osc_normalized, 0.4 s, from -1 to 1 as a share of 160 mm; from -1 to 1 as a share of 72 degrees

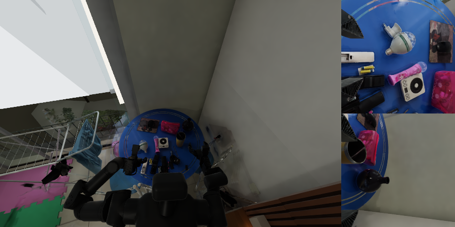R 478 -221 297, 94 14 -30, 15 -99 -2, 108. L 361 223 205, 55 -8 -83, -13 -99 2, 72. Camera -54 -2 1260, 65 0 -76, 2 -100 2

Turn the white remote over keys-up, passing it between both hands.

[0.000, 0.000, 0.000, 0.000, 0.000, 0.000, -1.00, -0.054, 0.004, -0.587, 0.033, 0.244, 0.012, 0.06]
